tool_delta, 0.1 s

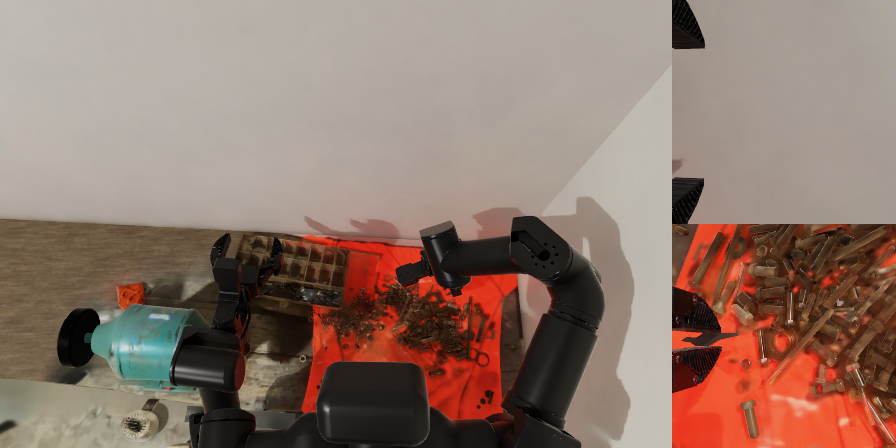R 337 1191 405, 34 94 -6, -17 12 98, 12. L -193 950 457, 9 25 96, 100 -1 -10, 105. Camera 1249, 0 89 46, 100 0 0

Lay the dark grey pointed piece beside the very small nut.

R498506509499500500488
